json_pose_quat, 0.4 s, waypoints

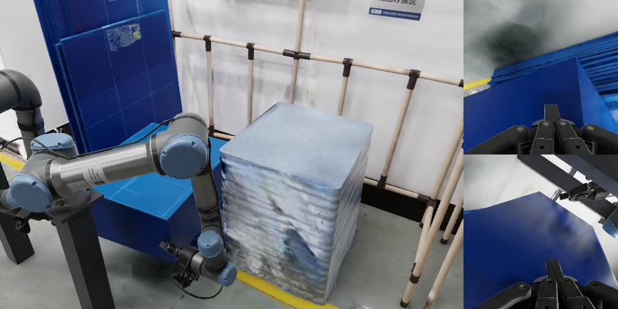R 196 -518 405, 2 99 -16, -56 14 82, 0. L 103 -63 362, 68 -28 -68, 37 93 -1, 0. Camera -507 -1305 1463, 70 48 -54, 57 -82 1
{"right": {"position": [0.196, -0.518, 0.405], "rotation": [0.197, -0.217, 0.730, 0.618], "gripper": 0.000}, "left": {"position": [0.103, -0.063, 0.362], "rotation": [0.392, 0.171, 0.900, -0.080], "gripper": 0.000}}

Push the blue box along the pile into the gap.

{"right": {"position": [0.198, -0.518, 0.404], "rotation": [0.200, -0.218, 0.725, 0.622]}, "left": {"position": [0.108, -0.067, 0.366], "rotation": [0.379, 0.171, 0.907, -0.070]}}
